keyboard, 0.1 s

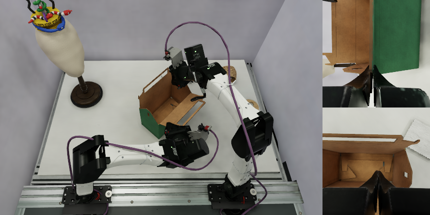R 57 713 579, -58 65 49, 65 0 76, 0. L 43 771 396, 4 32 95, 37 87 -31, 3. Camera 952, 1 85 53, 100 -1 0

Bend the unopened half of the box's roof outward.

R> a9 f6 w5 L> a1 x3
